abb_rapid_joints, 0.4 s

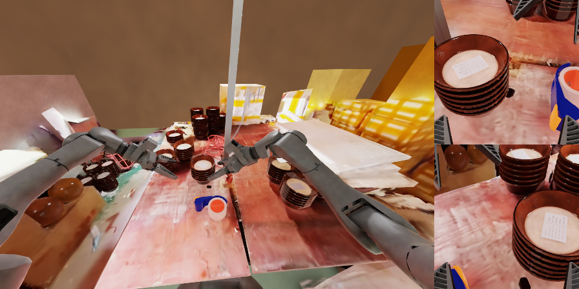R joints -19 -36 -28 -123 19 -71 48, 529 32 194, 29 68 -67, 92 -39 0, 119. L joints 26 65 15 -91 -26 24 -78, 540 246 194, 22 -71 -67, -96 -30 0, 119. Base. Camera 42 23 644, 86 -1 -51, 0 -100 0
T_ROB_R: MoveAbsJ [-18.6,-36.1,-28.3,-122.8,19.2,-71.4,47.9], vmax, fine, tool0;
T_ROB_R: g_MoveTo 118.8;
T_ROB_L: MoveAbsJ [26.3,65.2,15.5,-91.2,-25.7,23.7,-77.7], vmax, fine, tool0;
T_ROB_L: g_MoveTo 118.7;
Set_base [0.0,0.0,0.0];

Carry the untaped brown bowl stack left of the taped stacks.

Set_base [19.9,3.7,-0.2];
